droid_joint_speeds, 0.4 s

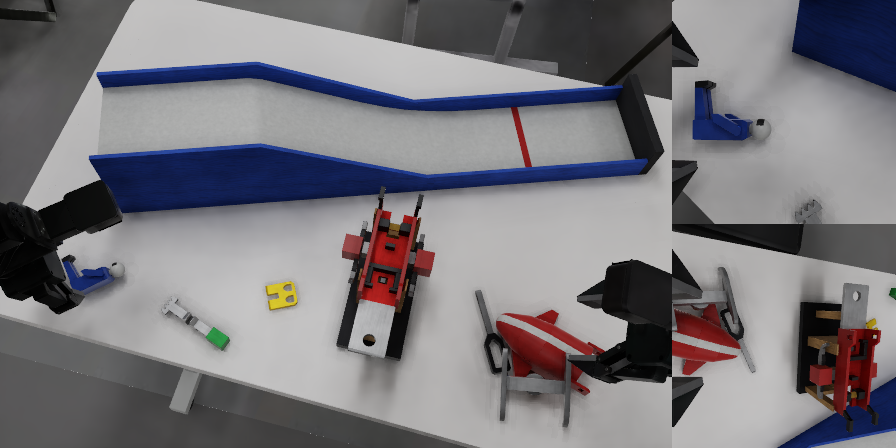R joints 69 -131 -37 -101 -50 1 28, 445 -175 158, 9 51 -86, 99 8 15, 59. L joints -56 84 -84 -114 53 55 -4, 343 441 64, 23 5 -97, -68 -71 -20, 70. Camera 151 7 853, 42 15 -90, 33 -94 0

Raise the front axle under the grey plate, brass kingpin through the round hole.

[0.00, 0.00, 0.00, 0.00, 0.00, 0.00, 0.00, 0.44, -0.09, 0.66, 0.06, -0.57, 0.57, -0.75, 0.04, 0.46]
